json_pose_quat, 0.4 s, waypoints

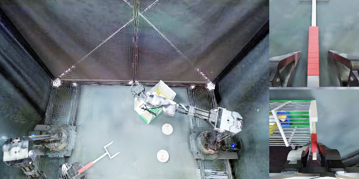R 178 -57 216, 25 22 -94, -68 73 -1, 14. L -168 300 17, 42 -58 -70, -81 -58 0, 55. Camera -175 7 1144, 44 -1 -90, 2 -100 2
{"right": {"position": [0.178, -0.057, 0.216], "rotation": [0.159, -0.360, 0.918, 0.057], "gripper": 0.014}, "left": {"position": [-0.168, 0.300, 0.017], "rotation": [0.175, 0.820, -0.421, 0.346], "gripper": 0.055}}

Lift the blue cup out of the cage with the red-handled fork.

{"right": {"position": [0.177, -0.057, 0.271], "rotation": [0.162, -0.361, 0.916, 0.062], "gripper": 0.000}, "left": {"position": [-0.167, 0.300, 0.017]}}
